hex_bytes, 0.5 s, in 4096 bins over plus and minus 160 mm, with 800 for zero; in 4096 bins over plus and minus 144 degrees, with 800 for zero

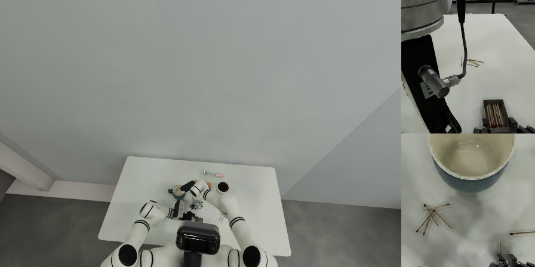R 6 1301 378, -2 100 -1, 83 2 55, 10. L 2 1303 295, 78 62 -6, -7 -1 -100, 31. Camera 1319, 2 79 62, 100 -3 0

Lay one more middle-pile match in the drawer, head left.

84680186A8018017FED6C80080080080080080084D
